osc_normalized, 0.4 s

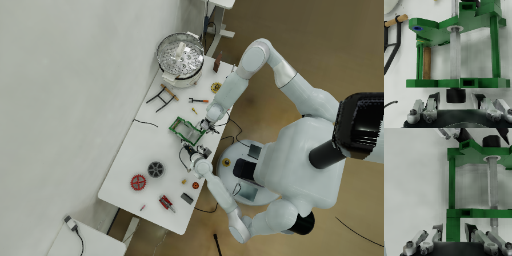R 425 -77 44, 10 23 -97, 96 -28 3, 35. L 519 38 47, 58 -41 -71, -70 20 -68, 49. Camera 390 213 1336, 9 -21 -97, -93 -37 0

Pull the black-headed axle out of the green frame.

[-0.004, 0.004, -0.003, -0.003, 0.012, -0.002, 1.00, 0.000, -0.002, -0.002, 0.000, 0.000, 0.000, 0.86]
